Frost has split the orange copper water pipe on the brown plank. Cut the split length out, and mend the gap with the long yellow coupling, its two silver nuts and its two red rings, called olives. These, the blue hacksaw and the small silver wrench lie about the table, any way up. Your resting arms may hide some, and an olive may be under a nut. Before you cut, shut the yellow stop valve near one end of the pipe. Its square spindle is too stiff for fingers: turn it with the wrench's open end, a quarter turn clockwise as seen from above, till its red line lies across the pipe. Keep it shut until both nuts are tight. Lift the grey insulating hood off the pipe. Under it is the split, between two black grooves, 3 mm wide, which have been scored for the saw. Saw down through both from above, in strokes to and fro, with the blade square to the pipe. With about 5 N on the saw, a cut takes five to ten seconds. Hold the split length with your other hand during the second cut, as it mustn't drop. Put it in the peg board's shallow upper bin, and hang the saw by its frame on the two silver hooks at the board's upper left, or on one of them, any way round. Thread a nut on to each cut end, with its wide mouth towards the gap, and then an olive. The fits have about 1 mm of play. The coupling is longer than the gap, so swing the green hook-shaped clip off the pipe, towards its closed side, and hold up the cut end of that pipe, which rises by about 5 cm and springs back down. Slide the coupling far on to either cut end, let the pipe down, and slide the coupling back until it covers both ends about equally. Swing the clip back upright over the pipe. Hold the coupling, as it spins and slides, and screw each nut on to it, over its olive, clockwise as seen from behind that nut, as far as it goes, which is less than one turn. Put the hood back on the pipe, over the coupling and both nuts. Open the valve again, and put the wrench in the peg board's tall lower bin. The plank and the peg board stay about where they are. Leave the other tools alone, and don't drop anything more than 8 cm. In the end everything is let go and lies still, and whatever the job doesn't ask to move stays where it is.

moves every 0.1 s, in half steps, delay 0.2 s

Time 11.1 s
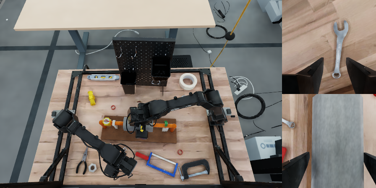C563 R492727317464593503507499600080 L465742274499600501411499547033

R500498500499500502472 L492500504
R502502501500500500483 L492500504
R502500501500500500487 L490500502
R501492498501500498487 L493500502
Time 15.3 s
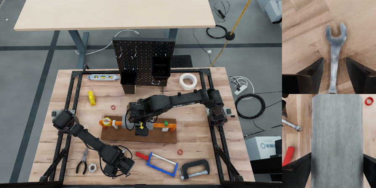C563 R492715318463593503507500600066 L462754274500600500412500548033

L498500499500500500468
L498500499500500500468
L502500501500498500480
L500500500500500500490
L498500499500500500490
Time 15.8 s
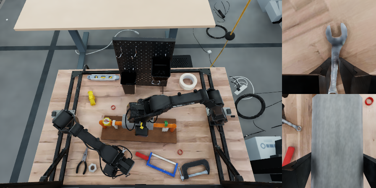C563 R492715318463593503507500600066 L462754274500600500412500548011

L500502500500500500490
L499468502
L499436502
L500450500
L502486501
hold
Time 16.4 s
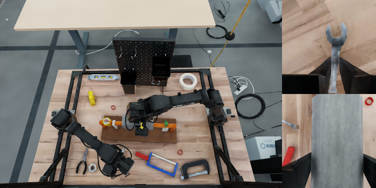C563 R492715318463593503507500600066 L462747274500600500412500548011

hold
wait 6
R530464501 L467472522500490500490
R560430500 L438446544500478500490
R574410501 L421434554499470502490
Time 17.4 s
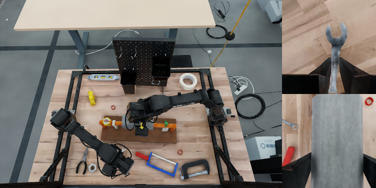C563 R492714318463593503507500600066 L462745275500600500412500547011

R575410500 L423434556499470502490
R569432498 L435444547502476501490
R564450498 L447452536500480500490
R547480497499502502490 L463468526500486500490
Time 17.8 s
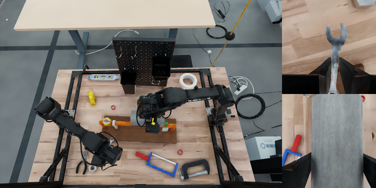C563 R506697317463593502507500600066 L447733285500600500404500529011

R535496498498506506490 L475478518500490500490
R528506497496506507490 L480482515500492500490
R531504497496508507490 L480482515500492500490
R531504497496506507490 L479482513500492500490
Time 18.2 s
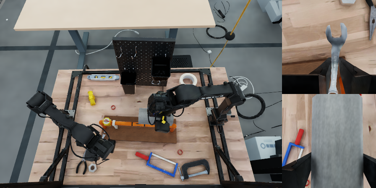C563 R515693317461592502509501600066 L440726290500600500402500520011

R525502498495506509490 L481484513500494500490
R525504498493510512490 L480484512500490500490
R525508498489514517490 L478484511500486500490
R525508498488516518490 L477484509498486499490
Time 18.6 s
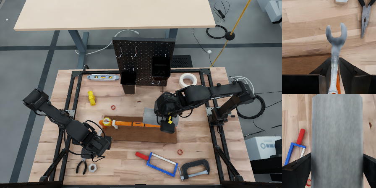C563 R520693316455589502514505599066 L436723292500600500401500515011

R525508498488514518490 L477486509500480500490
R525510498488514518490 L475486508499474502490
R527508496488514518490 L477488512499468502490
R527508499487514515490 L479490516500468500490
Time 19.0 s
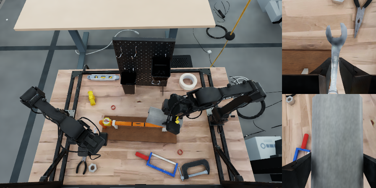C563 R525695315444583500522515596066 L432720294500600500400500503011

R527510499487514515490 L488490521500468500490
R527510499487514515490 L492492525500468500490
R527510496487512513490 L497494529500468500490
R527508499487514513490 L499494530500468500490
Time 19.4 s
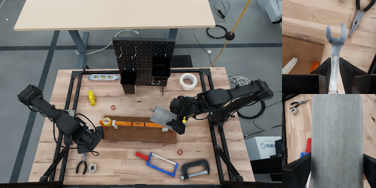C563 R530697315435576499529526592066 L428718297500600500402500481011

R525508498488514511490 L501494530500468500490
R528508497487512510490 L503496528500466500490
R528510497488512508490 L503496528500466500490
R528510497489512507490 L504496529498466499490
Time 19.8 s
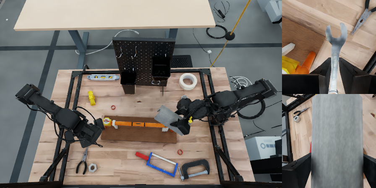C563 R536698314428570500535536587066 L428716303500600500409500460011

R527510499489512507490 L504496529498466499490
R527510499489510504490 L504496529499466502490
R527510499490512502490 L504496529499464502490
R528508497490512502490 L504494529500464500490
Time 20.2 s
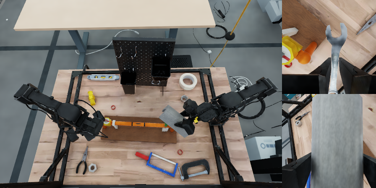C563 R541700314425566500540544580066 L429716309501600500421501439011

R528510497492512501490 L506496528500464500490
R527510499492510501490 L504496529500464500490
R528512497493510496490 L504496527498468499490
R527514496494512495490 L503496521498472499490
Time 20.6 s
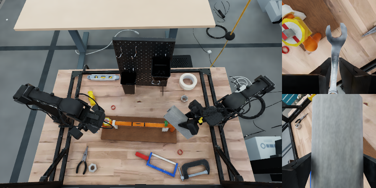C563 R546702313424565502545550574066 L430715314500600500438500421011

R527512496494512495490 L503496518500474500490
R526514493495510493490 L503498515500480500490
R525516492495510491490 L503498513500484500490
R523516491495512491490 L501498511500486500490
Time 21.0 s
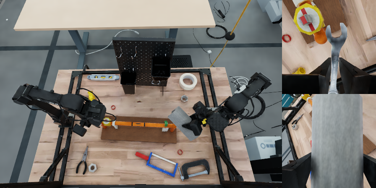C563 R552704312426567505552552568066 L430714319500600500455500411011

R523516491496512489490 L501498511500486500490
R523514491498510490490 L500498510500486500490
R523516491499510489490 L501498508498486499490
R520518488501510486490 L502496510498486499490
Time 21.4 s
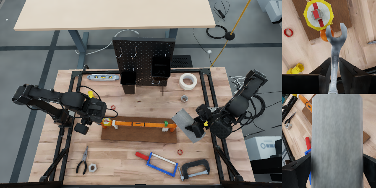C563 R556707310431572509560550563066 L431714321500600500464500407011

R520518488500510484490 L502498510500486500490
R520516488500510484490 L502498510500486500490
R519518487501510483490 L503502505501492498490
R520518485504510483490 L502504501
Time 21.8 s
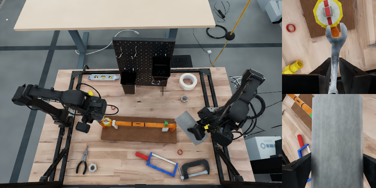C563 R561710308439578514568544558066 L431714323500600500473500404011

R520518485505508481490 L500508500
R521516487504508480490 L499508502
R520518488504508480490 L500508500
R519522490505508481490 L502508501
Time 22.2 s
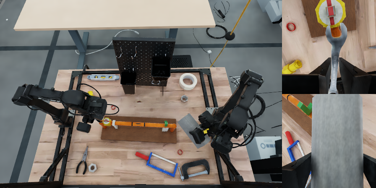C563 R564714305450584519577533555066 L431715323501600500475500403011

R516524490508508481490 L500504500
R515526491508506478490
R515524491508506478490
R511526493508506481490
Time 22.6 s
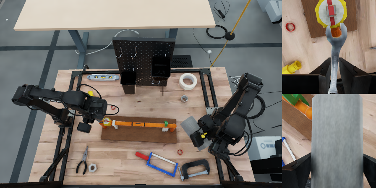C563 R568718303463589525584520551066 L431716323501600500475501403011

R508528494508504481490
R507528498508504481490
R507528498508502481490
R504528498505500488490
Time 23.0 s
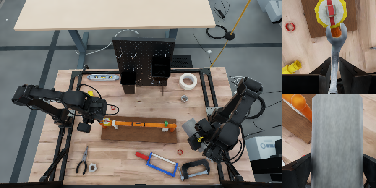C563 R570724301476592531587506549066 L431716323501600500475501403011

R501528498
R500530500
R501530498
R500530500
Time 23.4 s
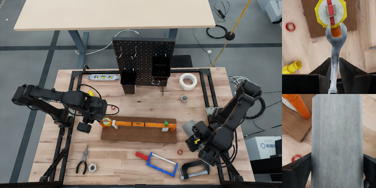C563 R571729301483593534587498548066 L431716323501600500475501403011

R500530500
R500530500
R502528501
R502528501
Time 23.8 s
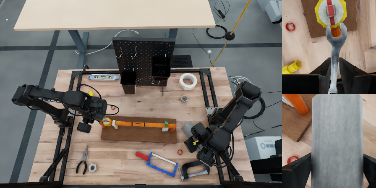C563 R570735301483593534587499548066 L431716323501600500475501403011

R501528498
R500530500
R502530501
R502530501
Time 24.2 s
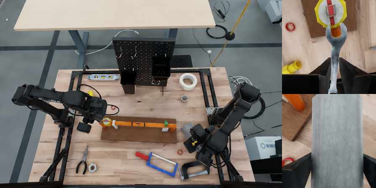C563 R571741301483593534587498548066 L431716323501600500475501403011

R500522500
R500512500
R500508500
R500508500
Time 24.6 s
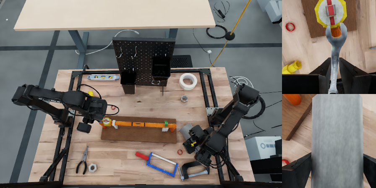C563 R571746301483593534587499549066 L431716323501600500475501403011

R500508500
R502504501
hold
R502500501501502498515
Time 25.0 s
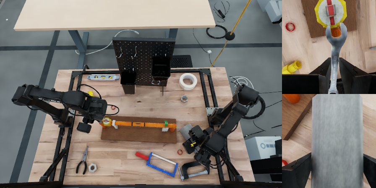C563 R571747301483593534587499549066 L431716323501600500475501403011

R502500501501500498515
R502500501500500500512
hold
hold
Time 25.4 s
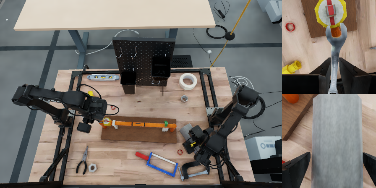C563 R571748301483593534588498548078 L431716323501600500475501403011

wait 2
R499490502
R500482500
R497476500
R499478502
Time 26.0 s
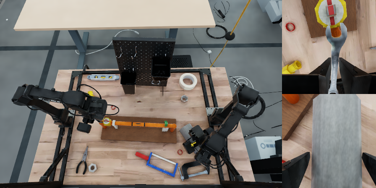C563 R571747301483593534588498548079 L431716323501600500475501403011

R500482500
R500484500
R498484499
R498486499
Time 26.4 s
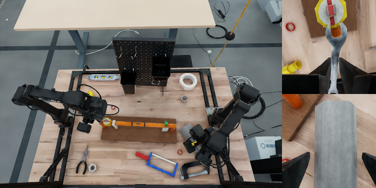C563 R571743301483593534588498548079 L431716323501600500475501403011

R501488498
R501490498
R500490500
R499490502
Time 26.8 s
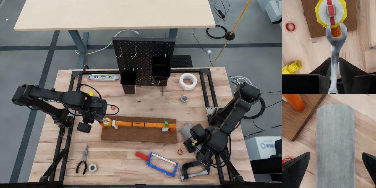C563 R571740301483593534588498548079 L431716323501600500475501403011

R499490502
R500492500
R498492499
R498492499
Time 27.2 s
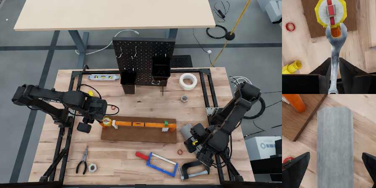C563 R571738301483593534588498548079 L431716323501600500475501403011

R500490500
R502490501
R500490500
R498490499
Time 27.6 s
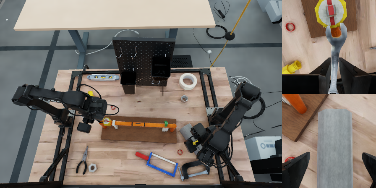C563 R571737301483593534588498548079 L431716323501600500475501403011

R498494499
hold
hold
hold
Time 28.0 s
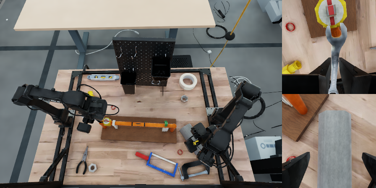C563 R571735301483593534588498548079 L431716323501600500475501403011

hold
L503502503
L506506502499502502490
L505508504
L505508504
L503506503500502500490
L506504499
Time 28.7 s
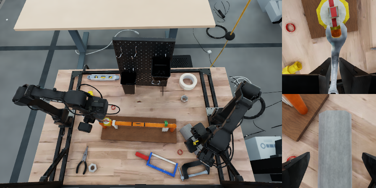C563 R571735301483593534588498548079 L432717324500600500475500403011

L508502499
L510500500
L508500499
L508500499
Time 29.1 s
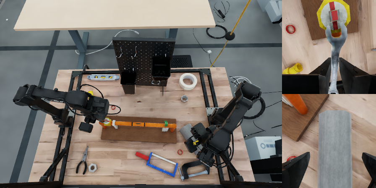C563 R571735301483593534588498548079 L433718324500600500474500403011

L508500499
L510500500
L508500499
L510500500
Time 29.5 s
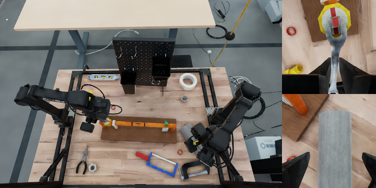C563 R571735301483593534588498548079 L434718324500600500474500403011

L508500499
L506500499
hold
hold
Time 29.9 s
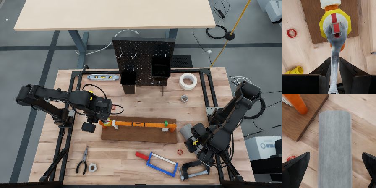C563 R571735301483593534588498548079 L436718324500600500474500403011

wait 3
R492500494505496491500 L502500507500518500490
R486502486508490481500 L503500513500534500490
R481500479506486477500 L506500518503542500490
R481502479506486477500 L507500516503540500490
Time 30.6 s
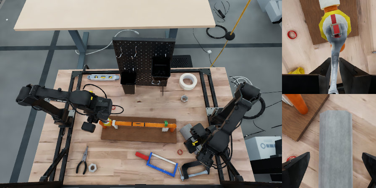C563 R570735300486592535587494549079 L436718324500600500467500405011

R480502481505486478500 L509500515500542500490
R481504482505488478500 L512500517501542498490
R481502479505488478500 L512500517503542500490
R481502479504488480500 L514500514503542500490
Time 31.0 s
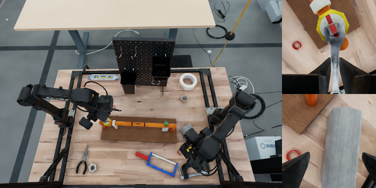C563 R566736296498592539579478557079 L437718327499600498442498419011

R481502479500488482500 L514500514503542500490
R480502481500488482500 L517498514501542498490
R480502481498488483500 L517500511501542498490
R481502479497488485500 L518500510501542498490
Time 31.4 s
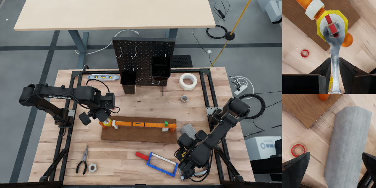C563 R562736292508591540571467562079 L439718329499600499421498439011

R482502478495490488500 L518500510503542500490
R481502479493490489500 L519500508501542498490
R478502479492490491460 L519498505501542498490
R478504479489490494460 L517500504501542498490
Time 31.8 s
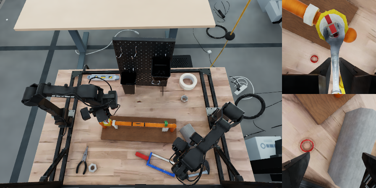C563 R558737288514591539562462568079 L442718331498600499407498464011

R481504479488488495469 L520500504501542498490
R479504478487488497489 L522500502501542498490
R478502477486488499500 L517500501501538498490
R478504479484488500500 L517500498501536498490
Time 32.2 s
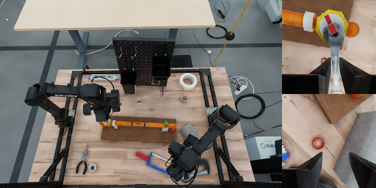C563 R554738284515593533555464575038 L446718333498600500400498492011

R478504477482488503500 L514502499500530500490
R478502477481488505500 L514498499500526500490
R478502479481488505500 L513500497500524500490
R478504479481488508500 L513500497501524498490
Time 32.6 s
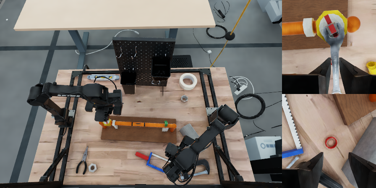C563 R550739280513596523549474583037 L448718333498600500401498515011

R478504477480488509500 L511502496501526498490
R479502478480488509500 L512500495500526500490
R478502479484490507500 L512500495500524500490
R478504479486490507500 L511500493498524499490
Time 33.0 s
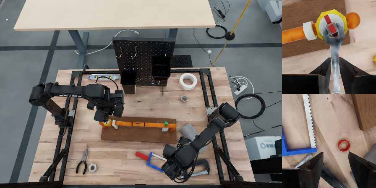C563 R546739276507599511543487589037 L450718333498600500405498531011

R478502477488492508500 L512500495498524499490
R479502478493494505500 L508500496500516500490
R481502479 L504500495
R479502478 L500500497498492499490
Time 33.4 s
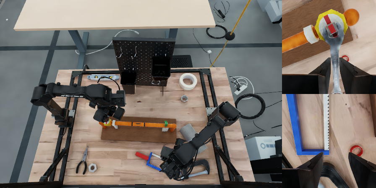C563 R541740272501600502538498592037 L452718332498600500411498545012

R480504481 L496500499498484499490
R480502481 L494500501498480499490
R480502481 L493502499498482499490
R483502483 L493500502500484500490
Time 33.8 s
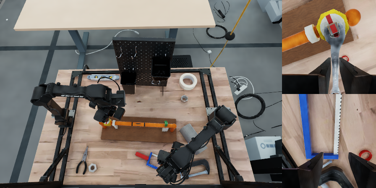C563 R537741268501600502537498593037 L452718332499600500409499541011

R487502487 L494500501500488500490
R487500487 L497498500498494499490
R487500487
R487502487
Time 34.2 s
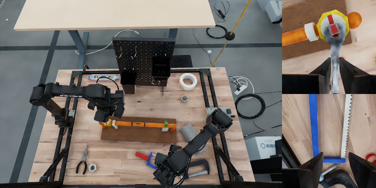C563 R534741265501600502537498593037 L451718332499600500405499532011

R489500488
R490502490
R492500491
R492502494
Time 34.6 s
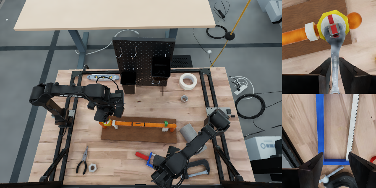C563 R532741262501600502537498593037 L451718332499600500405499531011

R492502494
R494500495
R494500495
R492500494
